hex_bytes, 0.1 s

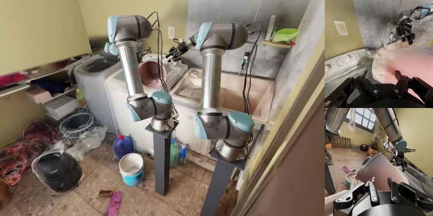R 45 361 1242, -82 56 -5, -35 -44 82, 46. L -170 411 1348, 84 45 30, 30 8 -95, 87. Camera 1442, 0 56 83, 100 0 0

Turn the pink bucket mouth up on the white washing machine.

8447DD7FE7D47917C57A580080080080080080000D
